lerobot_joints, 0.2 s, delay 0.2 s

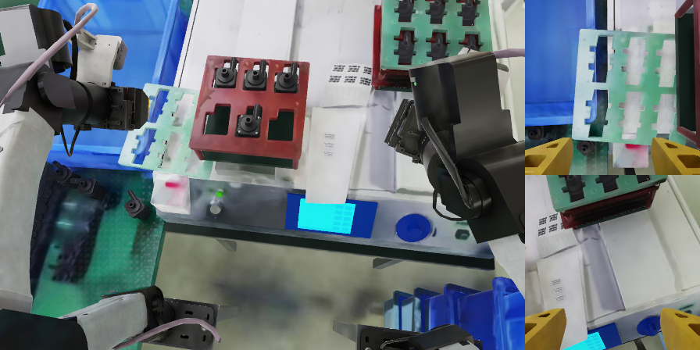R joints 23 71 73 -59 24 33, 305 -173 414, 62 -18 -76, -28 -96 -1, 61. L joints 16 80 73 -56 8 15, 327 303 361, 47 0 -88, 0 -100 -1, 50. Camera 54 6 880, 32 9 -94, 13 -99 -6
{"right_j1.pos": 22.6, "right_j2.pos": 71.3, "right_j3.pos": 73.3, "right_j4.pos": -58.7, "right_j5.pos": 24.1, "right_j6.pos": 32.5, "right_grip.pos": 65, "left_j1.pos": 15.9, "left_j2.pos": 80.2, "left_j3.pos": 73.1, "left_j4.pos": -56.0, "left_j5.pos": 7.5, "left_j6.pos": 14.6, "left_grip.pos": 53}

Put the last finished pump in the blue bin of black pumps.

{"right_j1.pos": 36.0, "right_j2.pos": 78.6, "right_j3.pos": 77.8, "right_j4.pos": -58.4, "right_j5.pos": 30.9, "right_j6.pos": 42.1, "right_grip.pos": 66, "left_j1.pos": 27.7, "left_j2.pos": 80.3, "left_j3.pos": 73.7, "left_j4.pos": -57.6, "left_j5.pos": 15.3, "left_j6.pos": 28.5, "left_grip.pos": 52}
